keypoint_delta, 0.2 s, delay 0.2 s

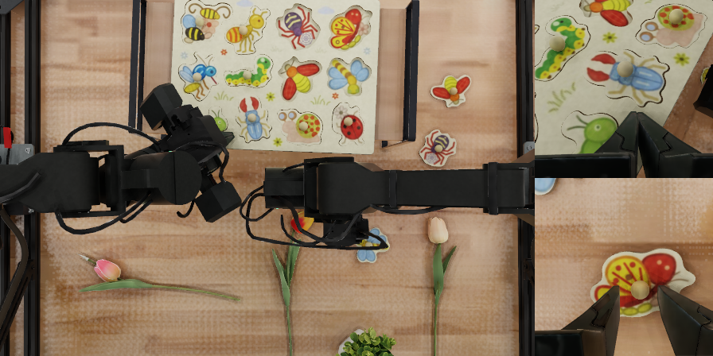R 112 849 -9, 13 99 -4, -99 13 1, 25. L -68 707 66, 61 71 35, 51 -1 -86, 0. Camera 871, -1 100 1, 100 1 0

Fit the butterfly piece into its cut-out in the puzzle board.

R501505500478502500523496500 L500500500500500500500500500
